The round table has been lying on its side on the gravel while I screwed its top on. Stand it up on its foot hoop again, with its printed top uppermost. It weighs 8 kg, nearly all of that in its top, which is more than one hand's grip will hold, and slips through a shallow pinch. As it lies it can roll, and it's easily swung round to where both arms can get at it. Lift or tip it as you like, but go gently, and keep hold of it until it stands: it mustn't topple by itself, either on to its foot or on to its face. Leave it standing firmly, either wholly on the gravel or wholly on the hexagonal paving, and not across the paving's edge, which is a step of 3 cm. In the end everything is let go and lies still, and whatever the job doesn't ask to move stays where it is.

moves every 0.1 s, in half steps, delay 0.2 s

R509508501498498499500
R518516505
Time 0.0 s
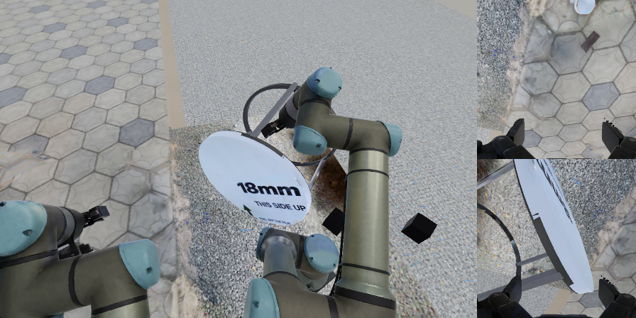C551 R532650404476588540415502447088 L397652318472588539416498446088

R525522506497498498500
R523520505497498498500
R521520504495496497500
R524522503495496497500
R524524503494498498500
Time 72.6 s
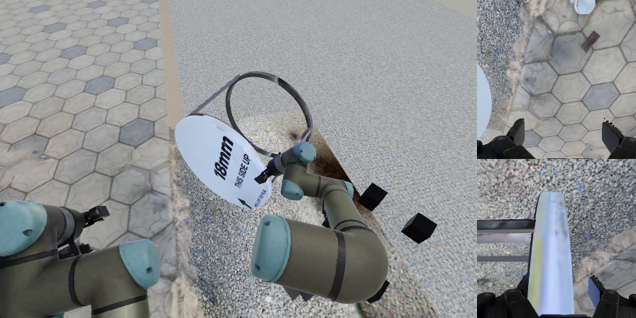C551 R523723408459586531438499422068 L397652318472588539416498446088

R490502486500506500500
R490502486497506501500
R490502486497506501500
R494502491
R494502491500504500500
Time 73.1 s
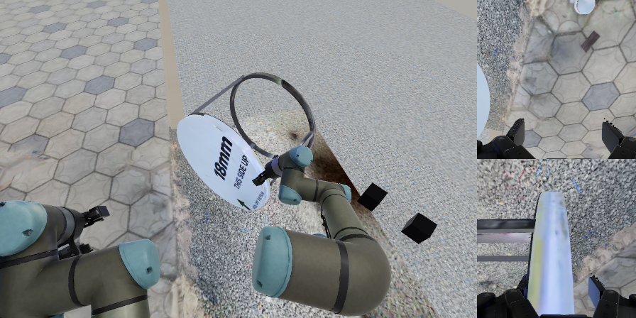C551 R522723406460586532435498424068 L397652318472588539416498446088

R494502491500504500500
R492502490
R494502491500504500500
R494502491
R494502491500504500500
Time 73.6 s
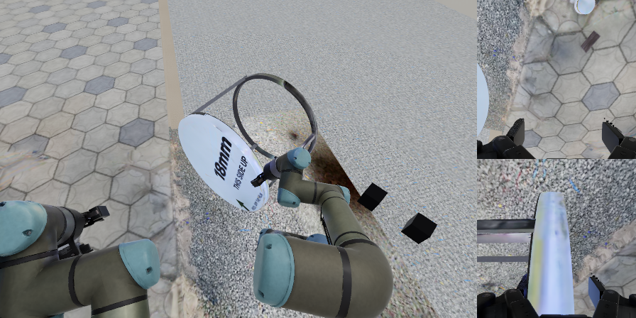C551 R520723404461586534432498427068 L397652318472588539416498446088

R494502494
R494502494500504500500
R494502494
R495502492
R497502493500502500500
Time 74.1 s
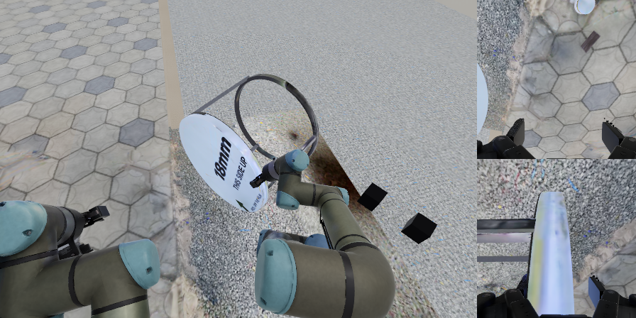C551 R519723403462586535430498428068 L397652318472588539416498446088

R495502492
R496502495
R496502495500502500500
R496502495
R494502494500504500500
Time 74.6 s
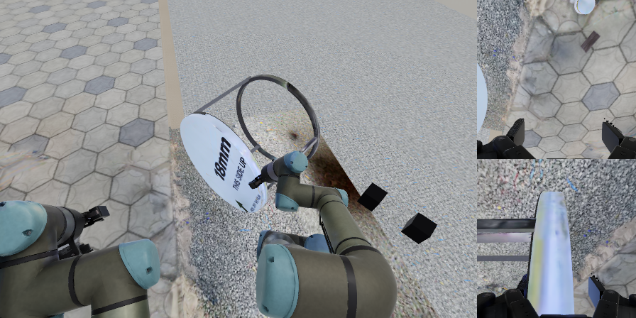C551 R519723402463586536429499429068 L397652318472588539416498446088

R496502495
R496502495
R496502495
R496502495
R498500496
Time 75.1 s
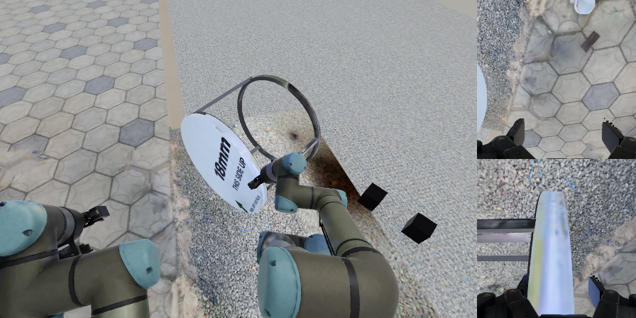C551 R518723401463586536428499431068 L397652318472588539416498446088

hold
hold
hold
hold
R499502497499502502500
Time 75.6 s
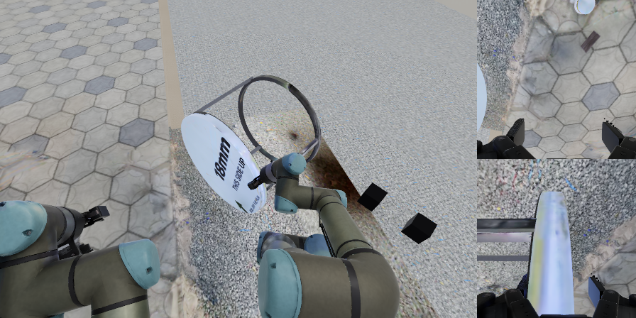C551 R518723401463586536428499431068 L397652318472588539416498446088

R498502496
R493502493499504502500
R491502492498506499500
R489502488498508499500
R487502487500508500500
R485502486500508500500
R485502486500508500500
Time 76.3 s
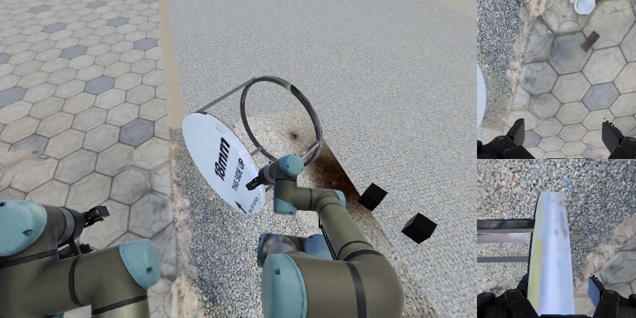C551 R516723399465586538425498434068 L397652318472588539416498446088

R487500487500508500500
R487502487500508500500
R485502486500508500500
R484502488500508500500
R484502488500508500500
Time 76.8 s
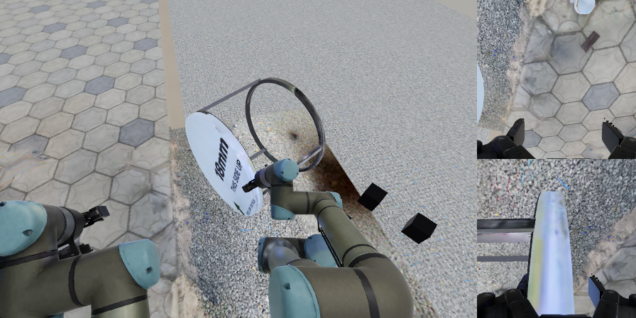C551 R512723396468586540420499440068 L397652318472588539416498446088

R484502488500508500500
R484502488500508500500
R484502488499508502500
R484502488497508501500
R486502489498508499500
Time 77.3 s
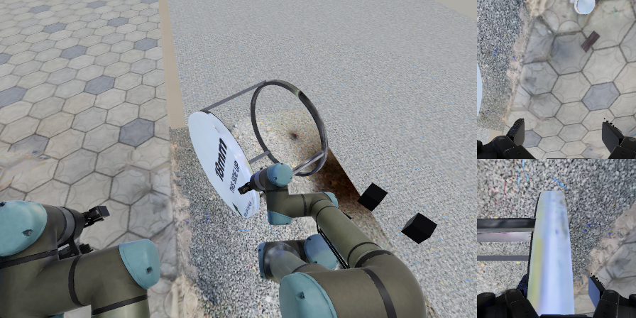C551 R509723394470586542416498445068 L397652318472588539416498446088

R486502489500508500500
R485500490502508501500
R483500489500508500500
R483502489498508499500
R484500492500508500500
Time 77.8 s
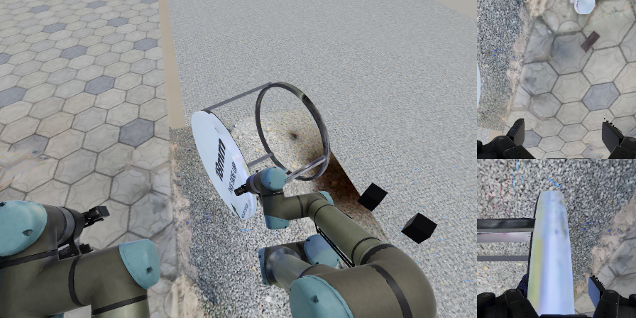C551 R506724392473586544413498450068 L397652318472588539416498446088

R484500492500508500500
R482500491500508500500
R482500491500508500500
R484500492500508500500
R484500492500508500500
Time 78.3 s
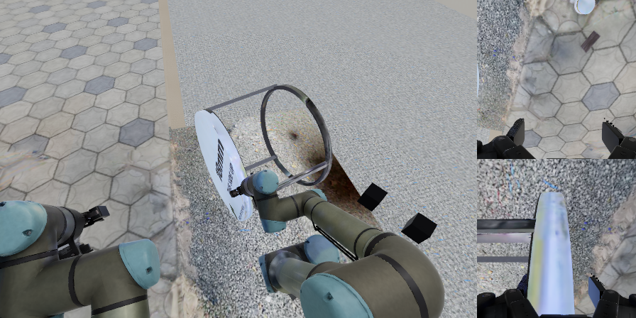C551 R502724390476586545410499456068 L397652318472588539416498446088

R483500494500508500500
R481500493500508500500
R481498493500508500500
R483498494500508500500
R483498494502508501500
